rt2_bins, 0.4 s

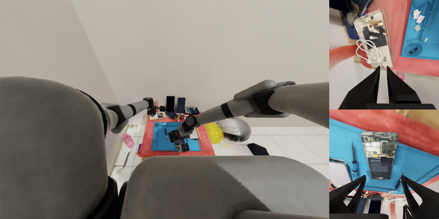R 391 -32 47, 20 6 -98, -29 96 0, 87. L 608 164 59, 18 0 -98, -98 0 -18, 16. Base. Camera 64 61 667, 71 0 -71, 0 -100 0

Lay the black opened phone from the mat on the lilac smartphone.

0 128 127 128 128 128 128 5 125 131 145 129 127 128 210 128 128 128
